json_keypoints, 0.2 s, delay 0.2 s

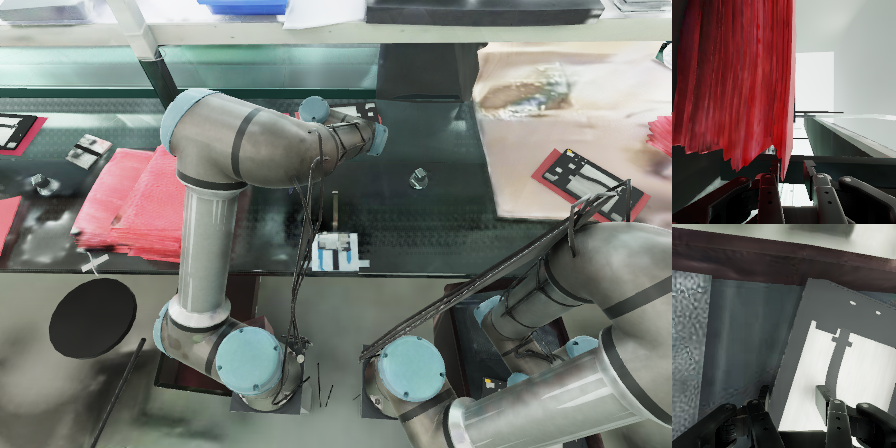R -4 -511 -131, -15 -1 -99, -98 -10 15, 53. L 589 320 140, -1 100 -10, 0 10 100, 29. Camera -117 -23 930, 50 3 -87, 4 -100 -1
{"right": {"points": [14.8, -509.6, -12.9, 32.0, -507.4, -137.1, -39.3, -514.7, -125.9]}, "left": {"points": [590.0, 200.6, 151.2, 588.9, 322.4, 164.1, 588.7, 317.6, 114.9]}}

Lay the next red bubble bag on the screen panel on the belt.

{"right": {"points": [10.4, -514.2, -13.2, 27.7, -511.5, -137.4, -43.9, -520.7, -126.2]}, "left": {"points": [590.4, 217.5, 147.7, 589.3, 337.9, 147.0, 589.2, 336.1, 127.1]}}
